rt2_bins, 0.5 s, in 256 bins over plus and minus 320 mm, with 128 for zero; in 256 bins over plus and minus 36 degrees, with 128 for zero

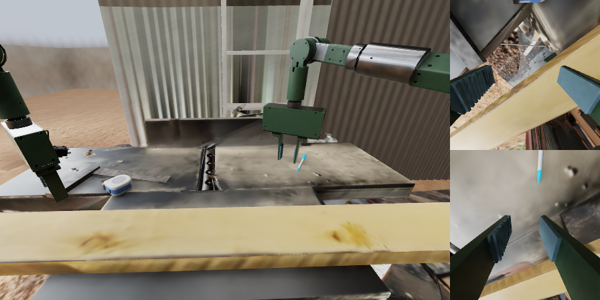R 652 -180 81, 4 -2 -100, -50 -86 0, 38. L 500 405 81, 3 -3 -100, -61 -80 1, 86. Base. Camera 128 1 347, 91 1 -42, 1 -100 -1

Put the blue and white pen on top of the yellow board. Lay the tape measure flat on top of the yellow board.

0 128 128 128 128 128 128 147 128 128 128 128 128 128 0 136 121 128
